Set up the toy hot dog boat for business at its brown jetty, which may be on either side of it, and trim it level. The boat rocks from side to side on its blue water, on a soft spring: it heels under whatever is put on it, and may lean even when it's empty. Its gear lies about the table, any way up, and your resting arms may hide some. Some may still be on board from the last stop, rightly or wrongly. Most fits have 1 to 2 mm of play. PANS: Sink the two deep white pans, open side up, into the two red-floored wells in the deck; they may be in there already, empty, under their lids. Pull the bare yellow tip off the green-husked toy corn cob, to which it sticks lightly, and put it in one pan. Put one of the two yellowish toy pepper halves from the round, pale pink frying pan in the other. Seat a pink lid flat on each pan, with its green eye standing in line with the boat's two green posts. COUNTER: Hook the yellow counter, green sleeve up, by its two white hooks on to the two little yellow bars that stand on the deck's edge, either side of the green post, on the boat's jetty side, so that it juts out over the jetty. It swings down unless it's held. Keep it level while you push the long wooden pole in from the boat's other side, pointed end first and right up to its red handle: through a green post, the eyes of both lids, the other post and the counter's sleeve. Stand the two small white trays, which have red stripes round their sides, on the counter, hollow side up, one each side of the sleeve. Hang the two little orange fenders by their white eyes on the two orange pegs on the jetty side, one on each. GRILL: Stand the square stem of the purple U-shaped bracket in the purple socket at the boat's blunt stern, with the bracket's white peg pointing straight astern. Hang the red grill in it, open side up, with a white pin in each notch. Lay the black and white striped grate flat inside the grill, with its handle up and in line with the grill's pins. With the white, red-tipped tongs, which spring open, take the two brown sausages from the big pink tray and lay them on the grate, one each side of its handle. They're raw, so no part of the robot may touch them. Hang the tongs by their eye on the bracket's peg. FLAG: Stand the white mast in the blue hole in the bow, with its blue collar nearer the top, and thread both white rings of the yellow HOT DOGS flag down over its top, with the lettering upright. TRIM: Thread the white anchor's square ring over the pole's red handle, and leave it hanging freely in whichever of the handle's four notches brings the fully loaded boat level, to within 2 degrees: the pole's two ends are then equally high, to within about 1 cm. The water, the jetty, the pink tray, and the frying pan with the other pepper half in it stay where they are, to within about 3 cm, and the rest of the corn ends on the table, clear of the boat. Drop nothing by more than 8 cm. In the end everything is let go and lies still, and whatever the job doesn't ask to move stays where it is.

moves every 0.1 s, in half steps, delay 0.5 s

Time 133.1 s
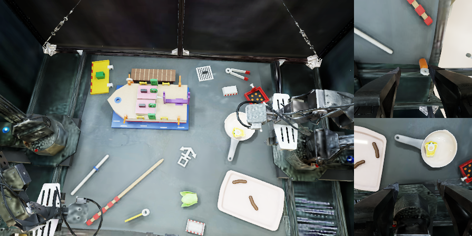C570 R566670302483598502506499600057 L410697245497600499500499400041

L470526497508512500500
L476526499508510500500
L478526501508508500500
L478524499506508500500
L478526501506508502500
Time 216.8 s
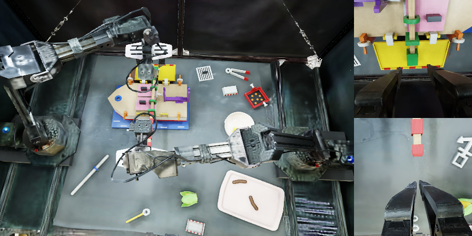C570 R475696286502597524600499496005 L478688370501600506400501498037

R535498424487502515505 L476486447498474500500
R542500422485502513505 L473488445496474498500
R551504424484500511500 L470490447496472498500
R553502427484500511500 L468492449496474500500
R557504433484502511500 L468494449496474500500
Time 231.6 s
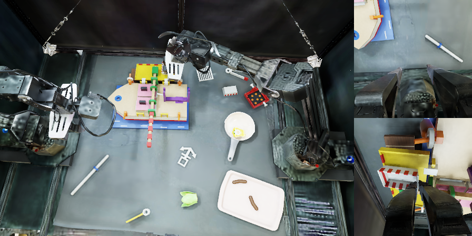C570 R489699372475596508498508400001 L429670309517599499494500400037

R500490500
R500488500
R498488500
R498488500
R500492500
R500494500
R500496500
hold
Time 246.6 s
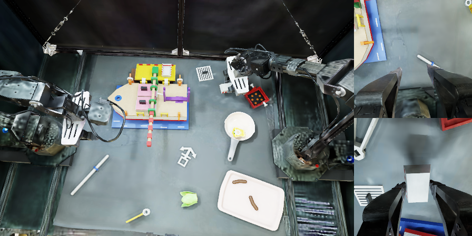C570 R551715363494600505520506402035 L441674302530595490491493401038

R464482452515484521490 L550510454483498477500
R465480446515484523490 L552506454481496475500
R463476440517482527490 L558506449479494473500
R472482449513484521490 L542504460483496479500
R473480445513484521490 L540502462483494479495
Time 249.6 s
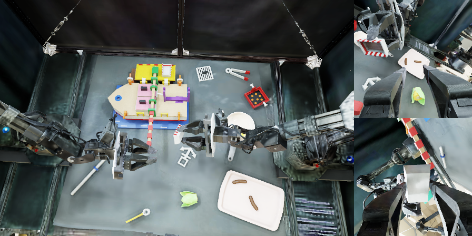C570 R500682304405526517512582443034 L485673286599510502507450414025

R495488480506498508490 L494496498
R495490480506498508490 L494496498
R495490482506498508490 L494494498
R497490482504498508490 L496496498
R497492484504498508490
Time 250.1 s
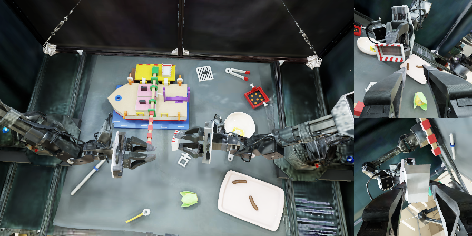C570 R498679298402514517503585447034 L485673287600507504507450414024

R497496486504498504490
R498496490
R500498492
R500498492
R500498492
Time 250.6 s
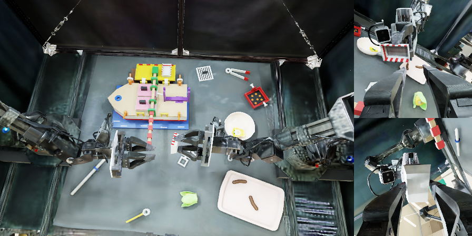C570 R497677296402509517499586448034 L484672287600506504507450414024

R500498492
R500498494
hold
hold
hold
hold
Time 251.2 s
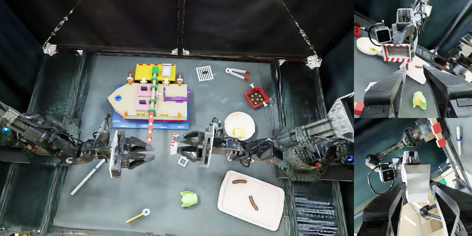C570 R497676295402508516498586449034 L484672287600506504506450414024

L516498507498498498500
L535494512
L547494514
L549494514
L536496506
L532496505
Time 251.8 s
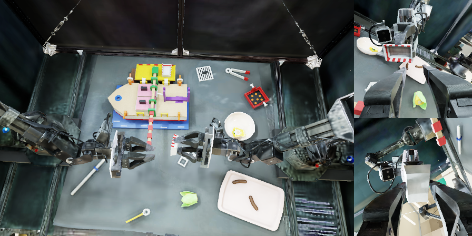C570 R497676294402507516498586450034 L484672287600506504506450414024

L530496505
L528496507
L526496507
L522494507
L518498503
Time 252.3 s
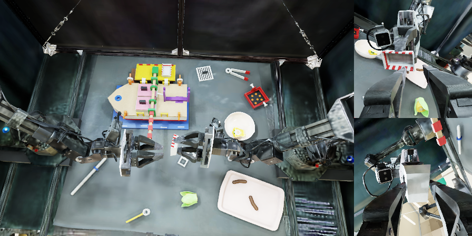C570 R497676294402507516498586450034 L491672288600506504506450414024

L514504499498500500500
L512502497
L510498500
L510494502
L508494502
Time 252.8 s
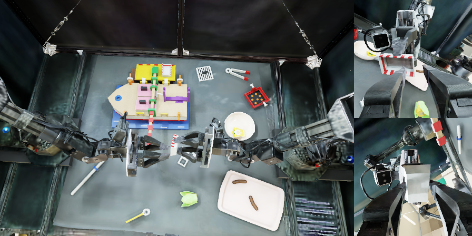C570 R497676294402507516498586450034 L495673288600506503506450413024

L508494502
L506496504
L504496506
L502498504
hold
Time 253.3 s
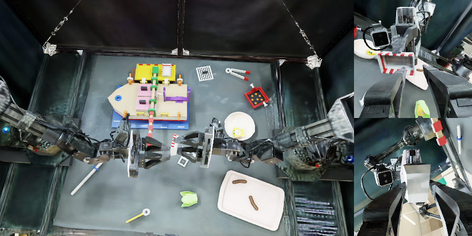C570 R497676294402507516498586450034 L496674287600507503506450413024

hold
hold
L500500500500500500476
L500500500500500500476
L500500500500500500489
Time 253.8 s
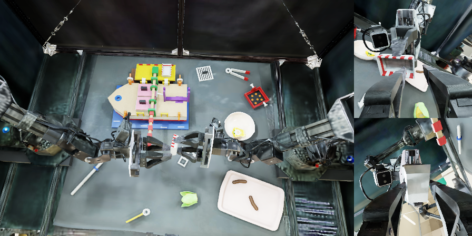C570 R497676294402507516498586450034 L496673288600507503506450414024

hold
hold
hold
hold
hold
hold
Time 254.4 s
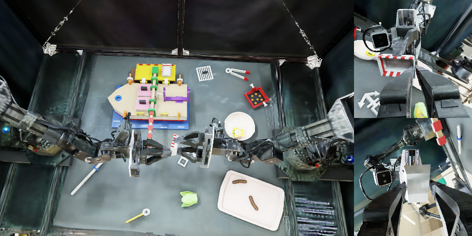C570 R497676294402507516498587450034 L496673288600507503506450414001

hold
hold
R500500500500500500515
R500500500500500500515
R500500500500500500510
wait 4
R524500497
R542498494
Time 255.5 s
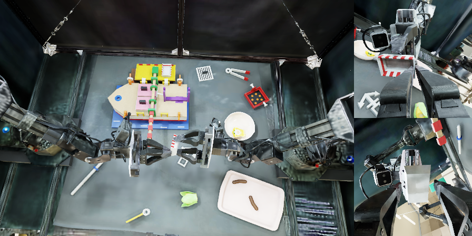C570 R497676294402507516498587450047 L496673288600507503506450414001

R552496490
R538498492
R534500492
R532502495
R532500495
R528500495
R524502495
R522504495
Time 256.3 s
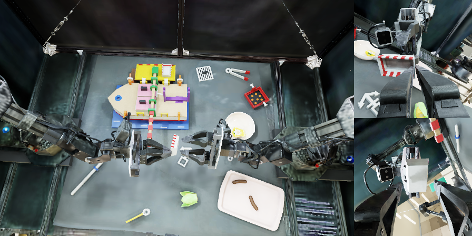C570 R503676293402507516498586450047 L496673288600507503506450414001

R522504495
R520504495
R520504495
R516504497
R510504498
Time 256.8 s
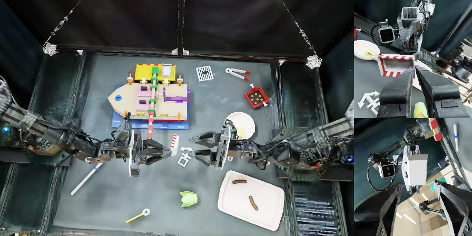C570 R508675293402507516497586450047 L496673288600507503506450414001

R506506500
R506506498
R508506498
R506506498
R504504498
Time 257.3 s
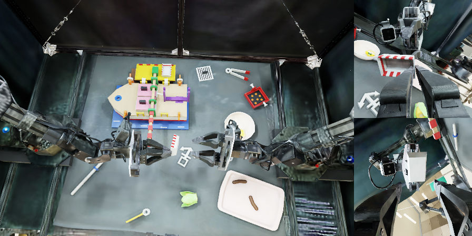C570 R511675292402506516497586450048 L496673288600507503506450414001

R502502498
hold
hold
hold
L508494504504506508500
L516490505507512516500
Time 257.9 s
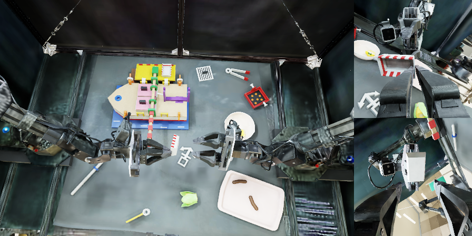C570 R511675292402507516498587450048 L496673288600507503506450414001

L519484515513516523500
L519482521519520529500
L508482534521520531500
L498480542524518533500
R492500498506498494500 L484478553528516533500
R484500499513494487500 L477478557528514533500
R482502495519490483500 L465480564528510533500
R480502495523488481500 L457478570525506531500
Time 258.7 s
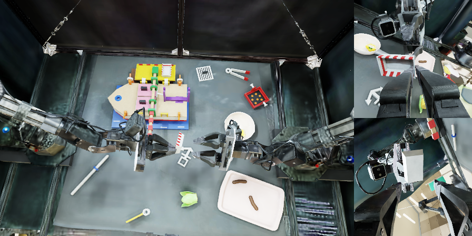C570 R511675292402507516498587450048 L500673290597524494505457410001

R484500495515492485500 L466480552521504521500
R486498497515492485500 L468486554519502521500
R488498495519488483500 L467490560521502525500
R490498496517490487500 L471490555517502521500
R492496498519488487500 L475496561515500523500
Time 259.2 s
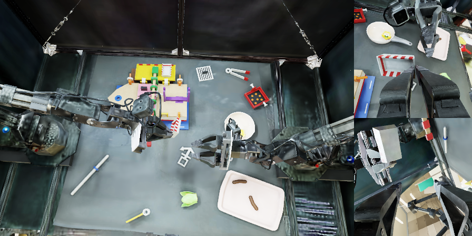C570 R510677290402515512509591459048 L496671302586550491504476403001

R492496496521486485500 L479508567517500527500
R492496498517490487500 L483510561515498525500
R494494500518490489500 L489520565513500525500
R494494498519486487500 L493524568513502529500
R496492500518488489500 L495524566511500528500
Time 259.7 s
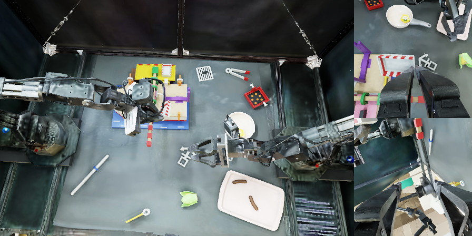C570 R509679288404527505525593474048 L489670315575566498505491401001

R498492502520488489500 L491524566509500528500
R498490502520486489500 L489526569509502528500
R498492504518488489500 L487526569507500528500
R500490506520488489500 L483526571505500528500
R502490506520486489500 L479526571505500530500
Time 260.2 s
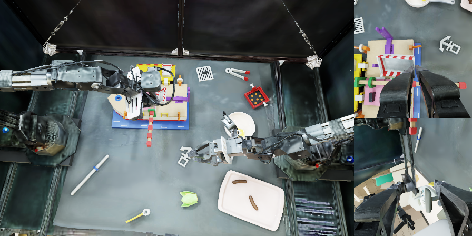C570 R510681286407538500538592493048 L486674329560580507506504400001

R502490506516486489500 L477524571503500530500
R504490508518486489500 L471524569501500530500
R506488508520486489500 L467522570501500530500
R506486510520486489500 L465522570499500530500
R508486510520486489500 L461520568497502530500
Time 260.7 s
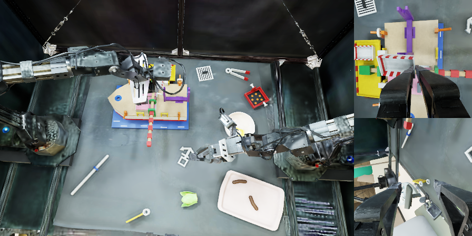C570 R512682285412548495547587513048 L483681344541591512503511401001

R509488512522486491500 L457518568495500528500
R509486512520484491500 L455518566495500528500
R513486515522484489500 L460536548495500524500
R517484517519484487500 L465554532495500520500
R513484513518486489500 L475550515497502514500
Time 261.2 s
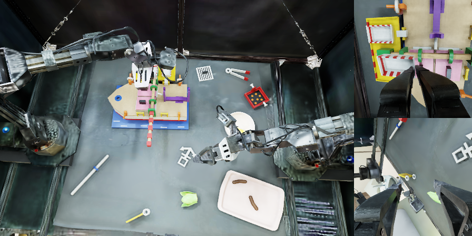C570 R515683285419558492553579531048 L476687360519597513499513401001

R517484515520484489500 L484528505498502508500
R525484519521480487500 L490510498
R531482523525478485500 L496498498498500500500
R535480524525478483500 L498494500
R539478524525476481500 L498494500
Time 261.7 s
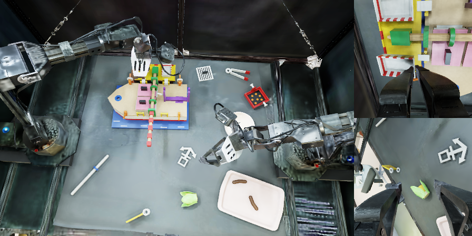C570 R520683286427567491554566552048 L468696372500600510497510400001

R541478528523476481500 L498494500
R545478530523476481500 L500492498
R547476530523476479500 L500492500
R553474530521476479500 L500494500
R555472529521476479500 L500494498
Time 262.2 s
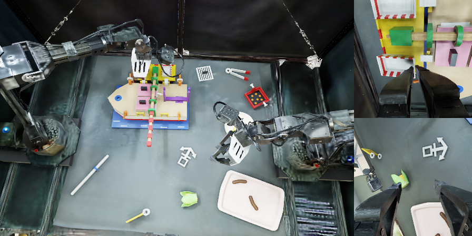C570 R529682288438578491549547573048 L467698373498600509497509400001

R560470531521476477500 L500496498
R562470531519476477500 L500496500
R563472527517476477500 L500496500
R559474523513480477500 L500496500
R547478518509484482500
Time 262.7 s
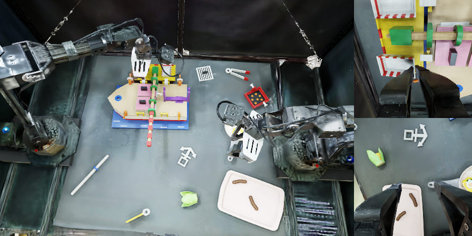C570 R542679293454589494535524590048 L467698373498600508497508400001

R537480516507490486500
R529482515506492490500
R523482511504494492500
R516484509502498492500
R512486509502500494500
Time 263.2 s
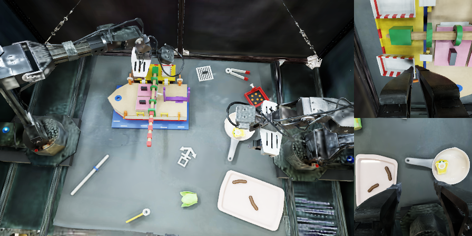C570 R556675298472596499517506598048 L467698372498600508497508400001

R508486508502500496500
R508486508502500496500
R506486508502500496500
R506488508502500496500
R504488506
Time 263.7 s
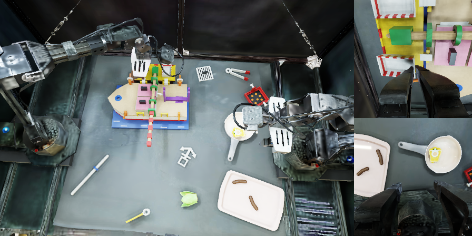C570 R563673300480598501508500600048 L467698372498600508497508400001

R500490504
R496490504
R494492504
R494492504
R496496502
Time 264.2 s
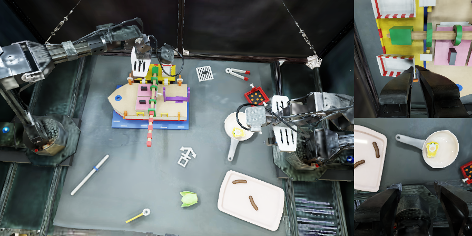C570 R566672301483598503505498600048 L467698373498600508497508400001

R496498500
hold
hold
hold
hold
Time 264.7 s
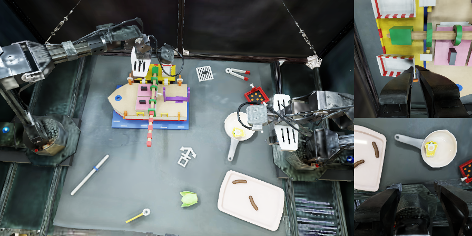C570 R567671301482598503505498600048 L467698373498600508497508400001

hold
L500504500
L500508498
L500514496
L498520496
L498518494
L496520492
L496524492
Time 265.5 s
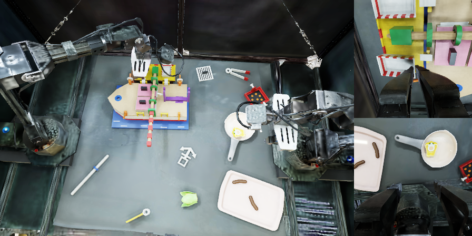C570 R566670301483598503506498600048 L467698373498600509497509400001

L498522492
L498526492
L496530492
L496528492
L496522492
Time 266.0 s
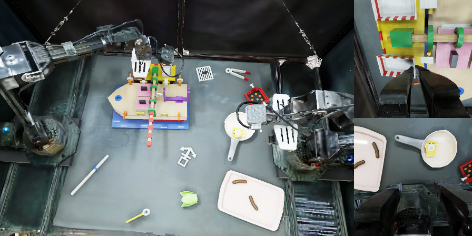C570 R566670301483598503506498600048 L467699373500600509497509400001

L496520492
L496520492
L496520492
L496518492
L498514492
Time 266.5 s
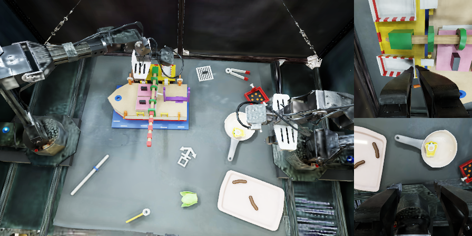C570 R566670301483598503506498600048 L468701373500600510497510401001

L500508496
L500504496
L502502496
hold
hold
hold
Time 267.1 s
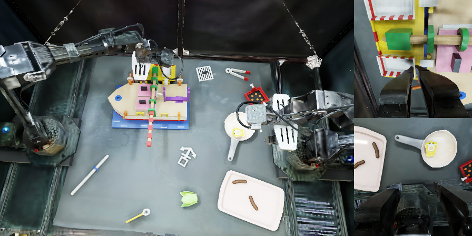C570 R566670301483598503506498600048 L467703372499600509497509400001

hold
L500498500500500498515
L500498500500500498515
L500498500500500500511
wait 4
L500480500
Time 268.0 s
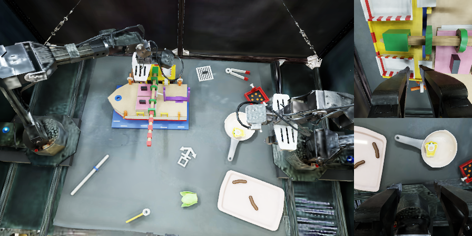C570 R566670301483598503506498600048 L467704372498600508497508400014

L500462498
L504432498
L506410496
L506430496
L508460498
L506480500
L504486500
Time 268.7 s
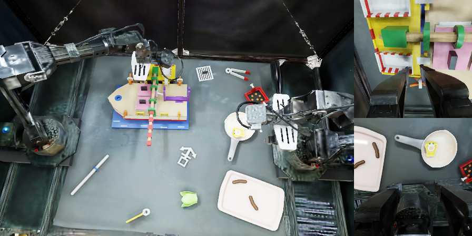C570 R566670301483598503506498600048 L466701371496600507497507400015

L506486502
L506486502
L504488500
L502492500
L502496500
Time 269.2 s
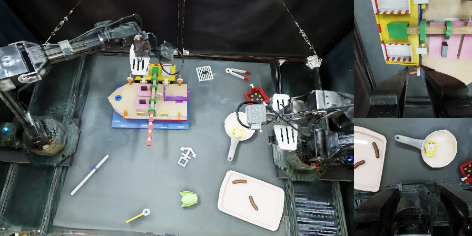C570 R566670301483598503506498600048 L466693371496600508497508400015

hold
hold
R480504499502488496500 L495490474
R458510498502476494500 L489480444
R460508498502478496500 L490484446498500500500
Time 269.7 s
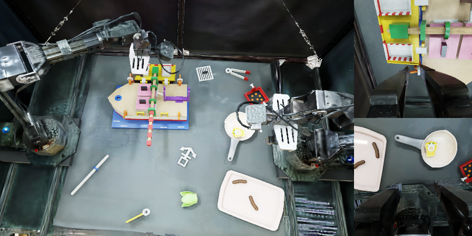C570 R566670301483598503506498600048 L467691371498600508497508400015

R458508496502476498495 L485484443498500500500
R452508496504472498495 L477482437498498498500
R444512495504468498500 L475476427
R460508496502476498500 L483486445
R460512496502478498495 L478492447496498500500
R452514494504474498495 L471490441
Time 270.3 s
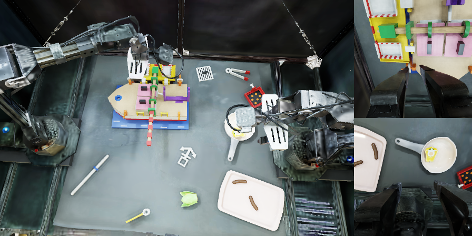C570 R561672302486599502497498600047 L467687364500600509496509400015

R444520493504470498500 L467482429496498498500
R460512492502476498500 L475492443
R460516494502476500495 L471496445496500500500
R454520492502472498495 L461496442
R446526491502468498500 L457492432496498500500
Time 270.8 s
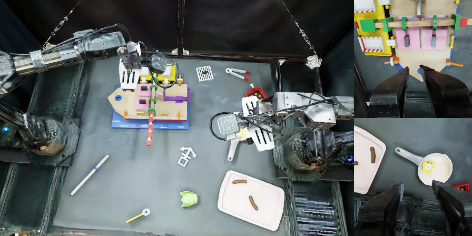C570 R551676302489599501480497598040 L463680351504600509497509400015

R459518490502476500500 L468500449
R459520490502476500500 L464504452496500500500
R455526490502472498500 L455506446
R449534488502470498500 L447502436496500500500
R463522490502478500500 L460508452
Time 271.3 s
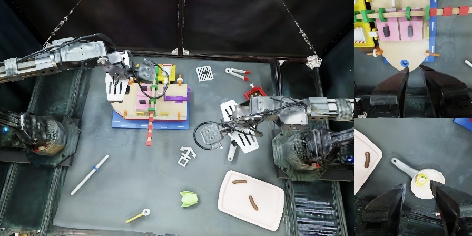C570 R540681302492600501461496592035 L457674338508599507497508400015

R461524488502476500491 L458510458494500502500
R457530488502472500491 L448512454494498504500
R451540488502468498495 L439512445494498502500
R465524488502476500500 L456514458
R465526490502478500495 L452520464496500504500
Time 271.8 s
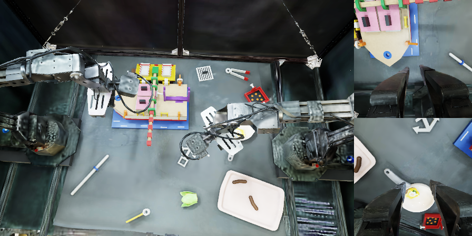C570 R531688301495600500446497584035 L449670326512599506496506400015

R462530492502474500495 L440524463494500506500
R460534492500472500500 L436524457494500504500
R468524491500478500500 L450524466496500506500
R473522489500480502495 L475520483498500508500
R477522487500480502495 L492518496500500508500
